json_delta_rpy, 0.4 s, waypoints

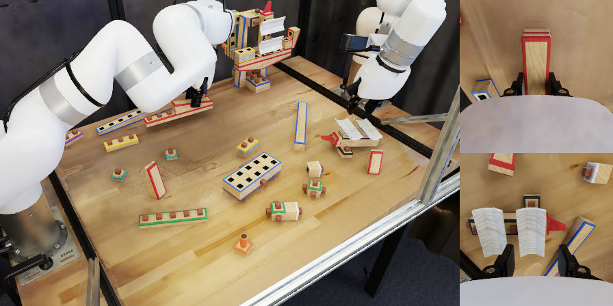R -187 -275 150, 28 7 -96, 37 91 18, 50. L 220 2 65, 0 25 -97, -99 11 2, 31. Camera -679 499 700, 63 -45 -64, -58 -82 0

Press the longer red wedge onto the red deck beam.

{"right": {"position": {"x": 0.2, "y": 0.1, "z": 0.0}, "rotation": {"roll": 0.1, "pitch": 0.0, "yaw": 0.0}}, "left": {"position": {"x": -59.4, "y": 22.2, "z": 11.3}, "rotation": {"roll": -2.4, "pitch": 0.2, "yaw": -27.6}, "grip": 0.00}}
